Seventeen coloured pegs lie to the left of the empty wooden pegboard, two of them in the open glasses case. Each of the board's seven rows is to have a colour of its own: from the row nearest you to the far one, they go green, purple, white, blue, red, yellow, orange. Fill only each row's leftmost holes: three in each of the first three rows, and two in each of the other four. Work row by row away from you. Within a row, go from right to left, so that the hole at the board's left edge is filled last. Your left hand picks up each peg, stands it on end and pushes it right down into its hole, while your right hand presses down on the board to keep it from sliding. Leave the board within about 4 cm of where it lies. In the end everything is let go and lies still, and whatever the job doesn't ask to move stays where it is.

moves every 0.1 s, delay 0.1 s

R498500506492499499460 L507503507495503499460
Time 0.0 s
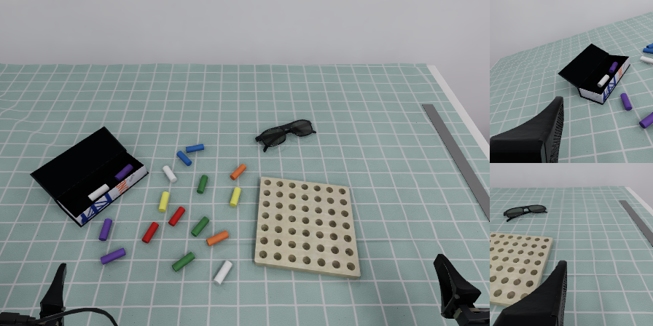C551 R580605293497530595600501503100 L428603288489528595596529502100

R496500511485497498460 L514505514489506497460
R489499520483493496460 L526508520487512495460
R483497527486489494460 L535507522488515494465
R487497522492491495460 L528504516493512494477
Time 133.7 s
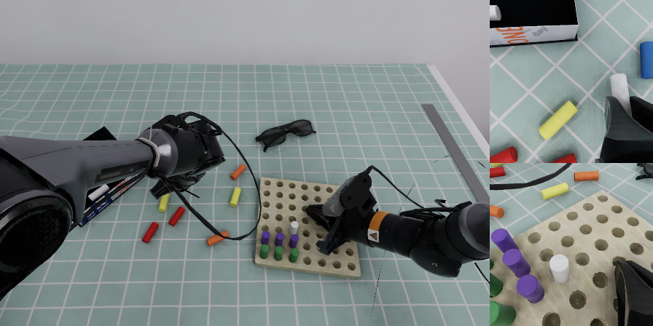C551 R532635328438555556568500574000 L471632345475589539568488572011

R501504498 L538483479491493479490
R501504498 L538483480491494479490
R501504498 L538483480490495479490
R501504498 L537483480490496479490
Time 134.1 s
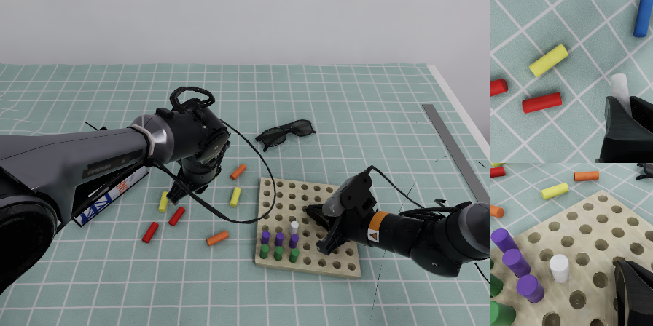C551 R532635328438555556568500574000 L481628339492596527558483580011

R501504498 L536484480489496479490
R501504498 L535484480489496479490
R501504498 L535484481488496479490
R501504498 L534484482488496479490
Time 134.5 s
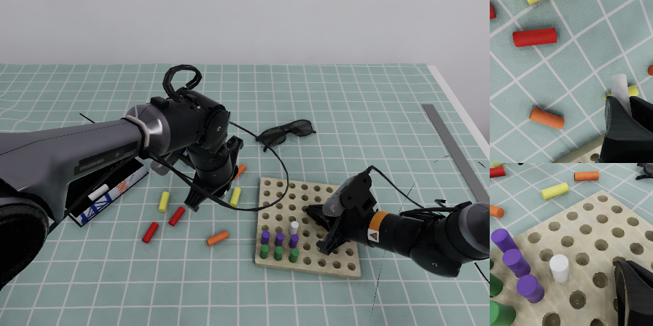C551 R532635328438555556568500574000 L492626332512598513549482585011

R501504498 L534484483488496479490
R501504498 L533486483488496480490
R501504498 L532487483487497480490
R501504498 L532489483487497480490
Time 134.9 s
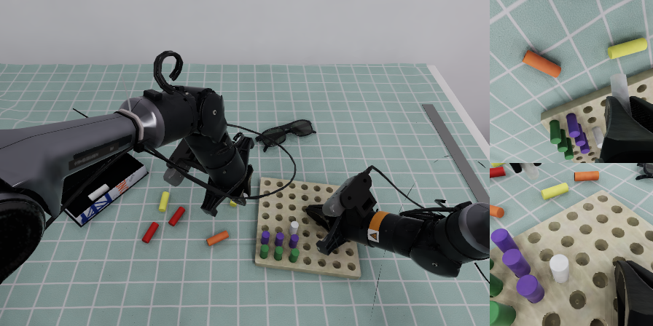C551 R532635328438555556568500574000 L502623327533594501541485590011

R501504498 L531491484486496480490
R501504498 L530493484486496481490
R501504498 L526497485484495482490
R501504498 L522501486484495484490
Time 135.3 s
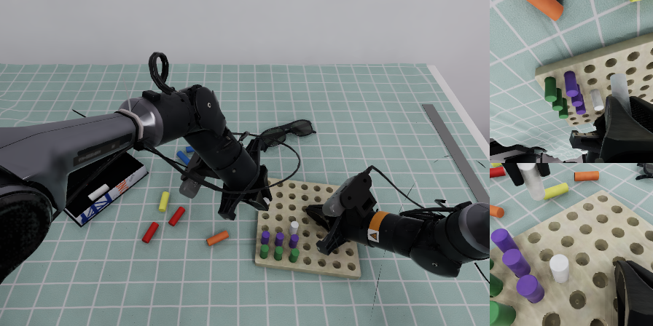C551 R532635328438555556568500574000 L512621323553584489533491594011

R501504498 L514502489488496489490
R501504498 L507501493494498494490
R501504498 L503500495498500497490
R501504498 L502500497
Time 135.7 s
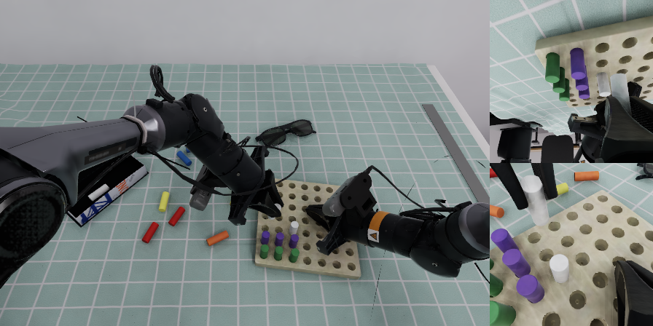C551 R532635328438555556568500574000 L515622321561578484529497596011

R501504498 L502501497
R501504498 L503504496
R501504498 L504507496
R501504498 L505509496
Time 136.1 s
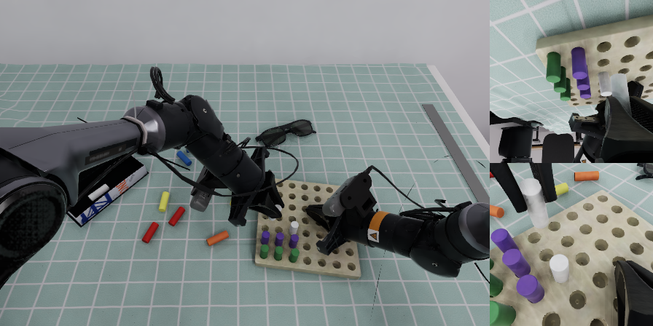C551 R532635328438555556568500574000 L515622320561577483530498595011

R501504498 L504507498
R501504498 L505506498
R501504498 L506507497
R501504498 L507508496
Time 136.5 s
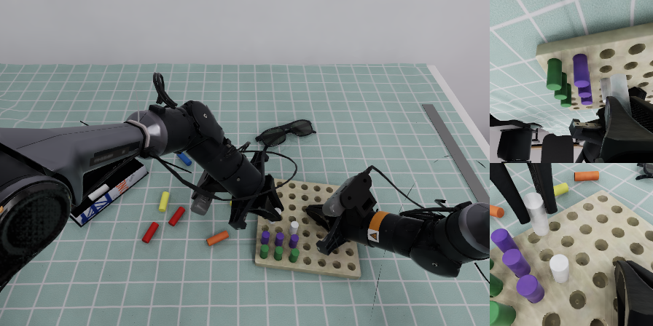C551 R532635328438555556568500574000 L516625320561577483529498596011

R501504498 L507507496
R501504498 L506505496
R501504498 L505502497
R501504498 L504501497
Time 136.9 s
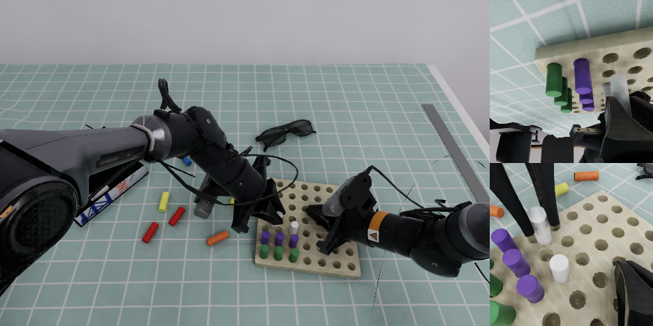C551 R532635328438555556568500574000 L516626320561577483529498596011

R501504498 L504500497
R501504498 L504500498
R501504498 L503500498
R501504498 L502500499
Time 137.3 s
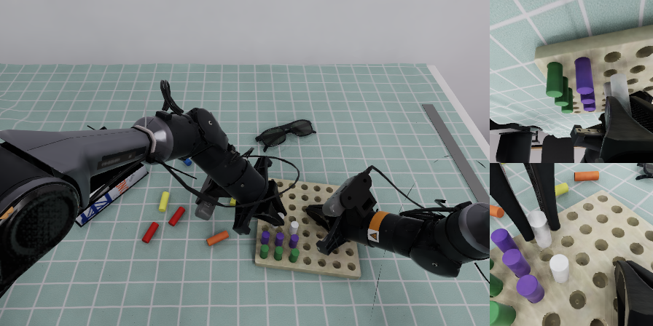C551 R532635328438555556568500574000 L517627319561577483529498596011

R501504498
R501504498
R501504498
R501504498 L500500498499500500490
R501504498 L500501497498501500490
R501504498 L500502497
R501504498 L500503497
R501504498 L501504497
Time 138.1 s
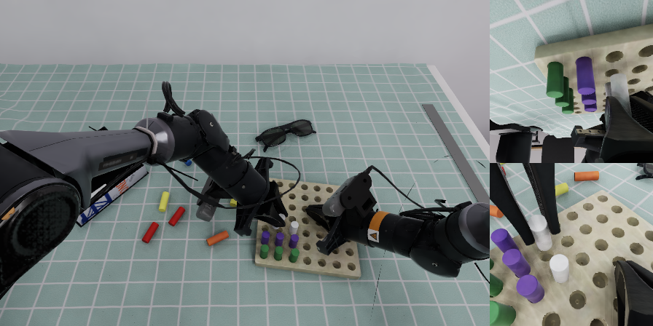C551 R532635328438555556568500574000 L517627319561577483530498596011

R501504498 L501505497498501501490
R501504498 L501505497
R501504498 L501505498
R501504498 L501504498
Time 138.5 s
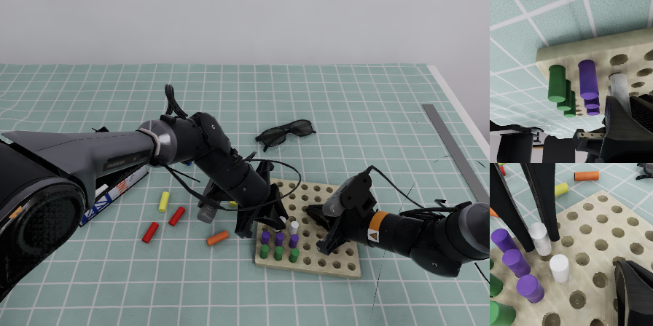C551 R532635328438555556568500574000 L518629318561577482530499595011

R501504498 L501504498
R501504498 L501504499
R501504498 L501505499499500501490
R501504498 L500506498
